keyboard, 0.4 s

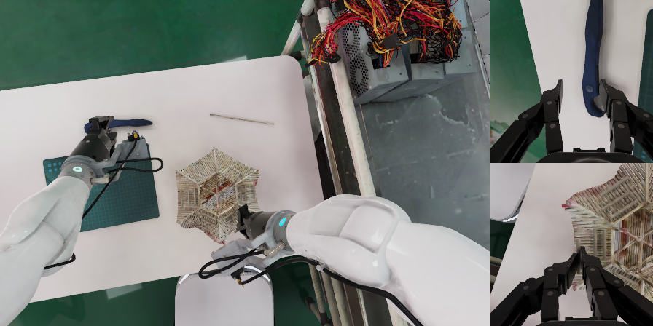R 41 698 -103, -25 96 -12, -53 -3 85, 4. L -297 782 152, -10 84 54, 3 54 -84, 41. Camera 865, 7 100 7, 100 -7 0

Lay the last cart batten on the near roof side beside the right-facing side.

R> a4 f13 w1 q1 x2 L> a1 f10 w3 i1 q1
